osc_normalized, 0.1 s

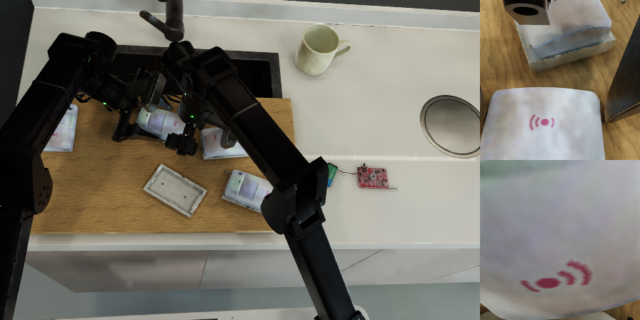R 427 -14 35, 5 17 -98, -96 27 0, 78. L 442 33 44, -23 -79 -58, -96 27 0, 76. Camera -5 -6 862, 40 -14 -91, -5 -99 12

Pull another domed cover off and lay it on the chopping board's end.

[0.000, 0.000, 0.000, 0.000, 0.000, 0.000, -0.74, 0.000, 0.000, 0.000, 0.000, 0.000, 0.000, -0.66]
